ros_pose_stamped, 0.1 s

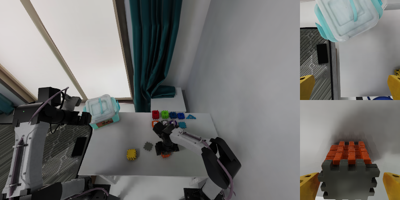R 221 -114 51, -3 -2 -100, 22 -98 1, 78. L 274 352 320, 49 0 -87, -2 -100 -2, 94. Camera -56 -26 840, 67 3 -75, 4 -100 -1
right_pose: {position: {x: 0.2206, y: -0.1140, z: 0.0512}, orientation: {x: 0.994, y: 0.111, z: -0.016, w: 0.006}}
right_gripper: {position: 0.0783}
left_pose: {position: {x: 0.2736, y: 0.3520, z: 0.3201}, orientation: {x: -0.967, y: 0.011, z: -0.254, w: 0.005}}
left_gripper: {position: 0.0940}

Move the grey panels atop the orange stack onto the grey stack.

right_pose: {position: {x: 0.2248, y: -0.1099, z: 0.0634}, orientation: {x: 0.995, y: 0.102, z: -0.001, w: -0.004}}
right_gripper: {position: 0.0799}
left_pose: {position: {x: 0.2736, y: 0.3520, z: 0.3203}, orientation: {x: -0.967, y: 0.011, z: -0.254, w: 0.005}}
